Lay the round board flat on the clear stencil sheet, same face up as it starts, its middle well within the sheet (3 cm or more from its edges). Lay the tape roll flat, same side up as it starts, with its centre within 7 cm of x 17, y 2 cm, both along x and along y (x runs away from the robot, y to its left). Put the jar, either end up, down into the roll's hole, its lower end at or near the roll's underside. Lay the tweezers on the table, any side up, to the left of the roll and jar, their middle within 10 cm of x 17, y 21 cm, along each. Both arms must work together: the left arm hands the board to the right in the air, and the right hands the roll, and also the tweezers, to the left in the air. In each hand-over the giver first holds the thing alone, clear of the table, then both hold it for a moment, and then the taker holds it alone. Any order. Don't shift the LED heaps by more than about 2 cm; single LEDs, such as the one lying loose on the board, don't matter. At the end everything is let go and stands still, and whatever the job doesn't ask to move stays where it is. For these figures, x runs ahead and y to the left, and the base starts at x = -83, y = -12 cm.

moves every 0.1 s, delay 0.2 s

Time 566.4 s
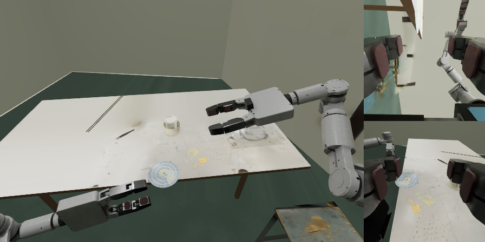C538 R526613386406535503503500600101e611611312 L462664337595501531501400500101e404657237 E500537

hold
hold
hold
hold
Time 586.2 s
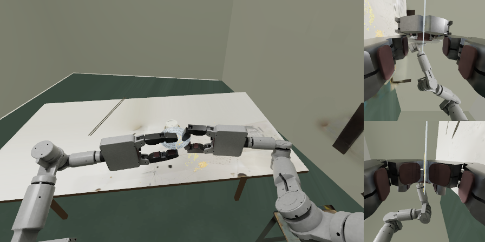C538 R494632387400500508500600500003e575617304 L491631376598500519500400499090e396642276 E500537

hold
hold
hold
hold
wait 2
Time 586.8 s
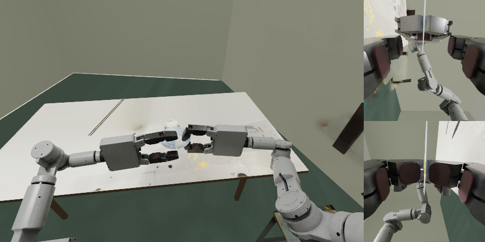C538 R494632387400500508500600499003e575617304 L491631376598500519500400499101e396642276 E500537

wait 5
L472502496e484499498
L419503486e454498494
L408500484e448496492
L451499494e472497495
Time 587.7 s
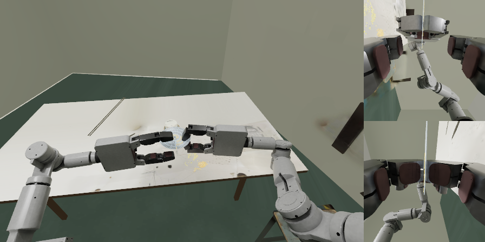C538 R495632387400500508500600499003e575617304 L482631374598499518499400499101e392642275 E500537

L489500499
hold
hold
hold
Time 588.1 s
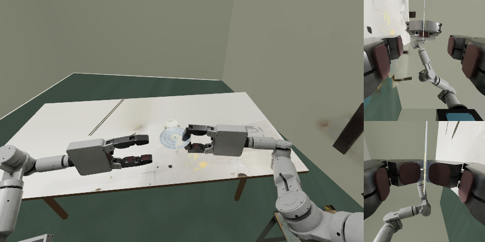C538 R495632388400500508500600499003e576617304 L464631371598500519500400499101e380641273 E500537

R517509513499504496500e505501501
R566530546495514487500e521502505
R631548579490526477500e541502511
R594530553494518484500e529500508
